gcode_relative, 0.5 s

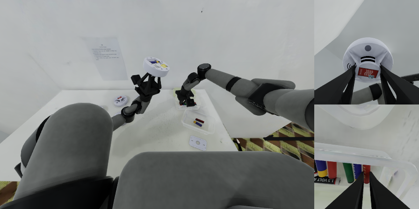R 529 -103 24, 0 5 -100, -16 99 5, 10. L 409 73 311, 1 -35 94, -68 68 26, 43. Base. Camera 64 58 494, 70 1 -72, 0 -100 -1

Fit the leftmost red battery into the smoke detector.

T1 G91 G1 X-6.9 Y1.1 Z-9.2 A0.3 B1.2 C0.1 S24.7
T2 G91 G1 X0.0 Y0.0 Z0.0 A0.0 B0.0 C0.0 S0.0
